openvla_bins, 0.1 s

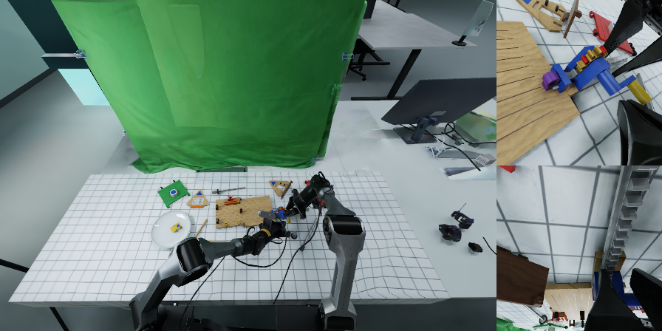R 196 213 945, -41 64 65, 11 74 -66, 28. L 155 259 898, 65 -13 75, 76 6 -65, 0. Camera 899, -1 -65 -76

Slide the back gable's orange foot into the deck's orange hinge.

128 128 128 128 128 128 71 128 128 128 128 128 128 0
